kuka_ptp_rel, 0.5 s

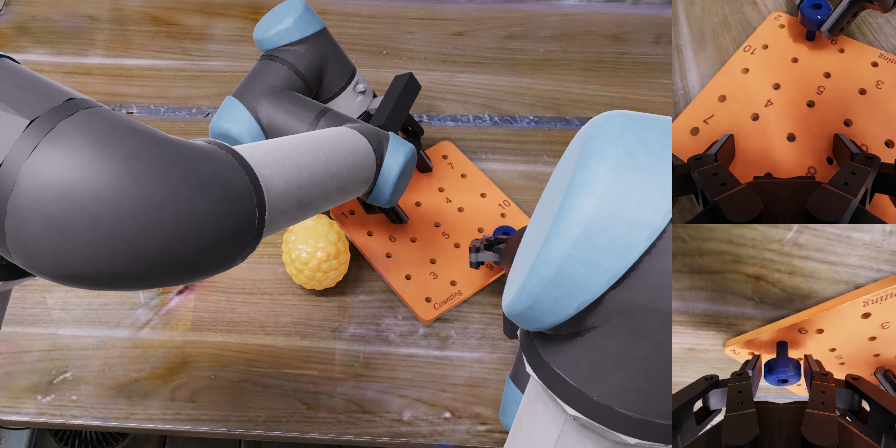R joints -198 -65 141 -203 -73 -200, 536 -206 44, 64 10 -76, -14 99 1, 38. L joints -208 -44 86 -136 -128 83, 625 -93 20, -23 -57 -79, -93 37 0, 85. Camera 6 -17 881, 55 2 -84, 4 -100 0

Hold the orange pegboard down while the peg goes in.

R: PTP_REL {A1 -0.15, A2 -2.18, A3 0.23, A4 2.26, A5 0.09, A6 -0.14}
R: GRIP(85.0)
L: PTP_REL {A1 -0.02, A2 -1.49, A3 -0.27, A4 1.75, A5 0.00, A6 -0.02}
